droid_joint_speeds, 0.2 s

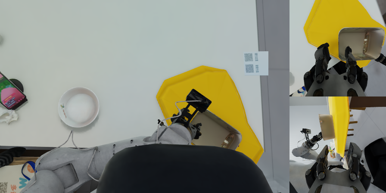R joints -147 -77 108 -86 28 -54 46, 70 -305 29, 90 38 -22, -20 -9 -98, 63. L joints 58 -87 -19 -105 74 41 -78, 281 -130 114, 38 -35 -86, -57 -82 8, 47. Camera 185 20 1040, 19 0 -98, 3 -100 0

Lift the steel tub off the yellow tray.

[0.12, -0.14, 0.10, 0.08, -0.03, 0.04, 0.16, 0.47, 0.06, -0.09, -0.01, 0.07, 0.09, -0.04, -0.01, 0.62]
